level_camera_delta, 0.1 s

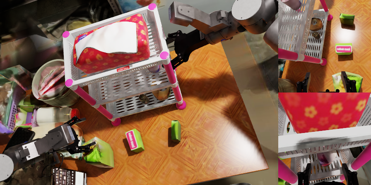R -91 657 398, -85 53 2, 2 -1 100, 70. L -347 699 191, 49 74 45, 33 32 -89, 69. Camera 899, -24 89 39, 97 25 0

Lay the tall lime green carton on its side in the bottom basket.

R551473506500504501501 L500505496500529531501
